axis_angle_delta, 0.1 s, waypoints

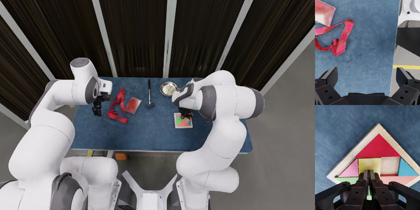R 425 -220 30, -17 16 -97, -68 -73 0, 1. L 330 253 298, -1 0 -100, -100 -3 1, 85. Camera -169 -37 1127, 53 -1 -85, 1 -100 1

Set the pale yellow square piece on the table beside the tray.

right position: -1.1 -1.0 -0.2; rotation: -0.16 -0.27 -0.95 0.3; gripper: 0.0
